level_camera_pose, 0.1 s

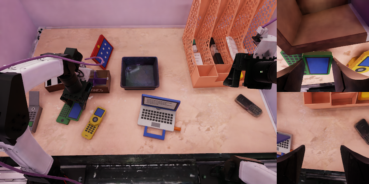R 335 493 309, -11 80 60, 99 13 1, 68. L -256 676 306, 0 100 -1, 97 0 -24, 52. Camera 701, 0 88 48, 100 0 0
R584623327489580560599513501068 L436669326500600499597500476052

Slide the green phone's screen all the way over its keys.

R584623327489579560599513501068 L436668326500600499597500476011
